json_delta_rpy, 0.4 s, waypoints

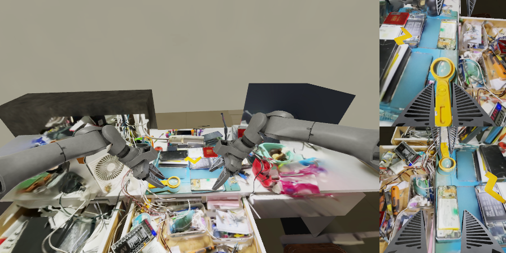R 519 -78 72, -1 48 -88, 100 2 0, 91. L 522 166 44, 7 -51 -85, -99 -14 0, 39. Base. Camera 50 25 666, 84 1 -54, 0 -100 -1

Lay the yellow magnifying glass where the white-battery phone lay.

{"right": {"position": {"x": -0.2, "y": 0.0, "z": -0.1}, "rotation": {"roll": -0.1, "pitch": 0.0, "yaw": 0.1}}, "left": {"position": {"x": 25.9, "y": -1.4, "z": -0.3}, "rotation": {"roll": -0.7, "pitch": -1.2, "yaw": -0.6}, "grip": 0.20}}
